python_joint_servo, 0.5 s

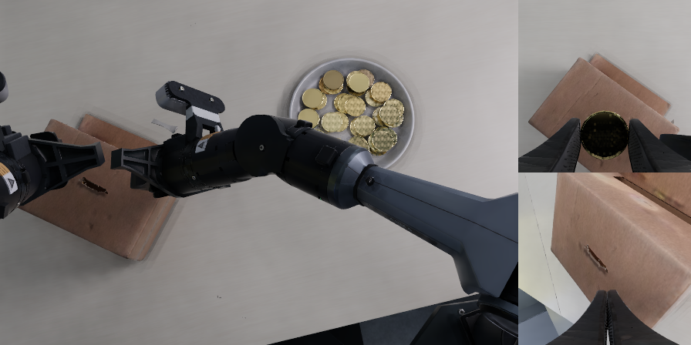R joints 38 114 -78 61 29 9, 294 132 157, 13 75 -65, -14 -64 -76, 0. L joints -24 79 -70 11 62 -24, 317 213 264, 45 0 -89, -1 -100 -1, 33. Camera 144 7 769, 20 -4 -98, -20 -98 0
right.servo_j([0.672, 1.994, -1.365, 1.069, 0.511, 0.165])
right.gripper.move(0.000)
left.servo_j([-0.410, 1.379, -1.225, 0.186, 1.078, -0.422])
left.gripper.move(0.033)

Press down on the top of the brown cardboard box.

right.servo_j([0.677, 2.056, -1.312, 1.265, 0.453, -0.058])
left.gripper.move(0.029)
